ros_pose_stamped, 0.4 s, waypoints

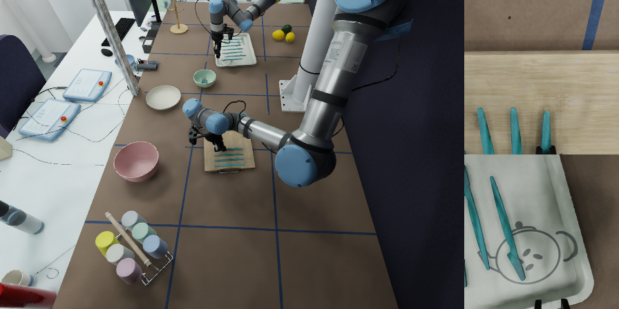R 510 -302 66, 0 0 -100, 12 99 0, 22. L 440 417 32, -37 -4 -93, 11 -99 0, 9. Camera 375 1115 994, 2 -57 -82, -100 -3 0
right_pose: {position: {x: 0.5097, y: -0.3019, z: 0.0661}, orientation: {x: 0.060, y: 0.998, z: -0.002, w: 0.002}}
right_gripper: {position: 0.0219}
left_pose: {position: {x: 0.4401, y: 0.4171, z: 0.0319}, orientation: {x: 0.981, y: 0.051, z: -0.188, w: 0.011}}
left_gripper: {position: 0.0090}

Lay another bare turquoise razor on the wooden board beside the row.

right_pose: {position: {x: 0.4945, y: -0.3370, z: 0.0557}, orientation: {x: -0.087, y: 0.996, z: -0.002, w: 0.001}}
right_gripper: {position: 0.0217}
left_pose: {position: {x: 0.4407, y: 0.4172, z: 0.0322}, orientation: {x: 0.981, y: 0.050, z: -0.189, w: 0.010}}
left_gripper: {position: 0.0000}
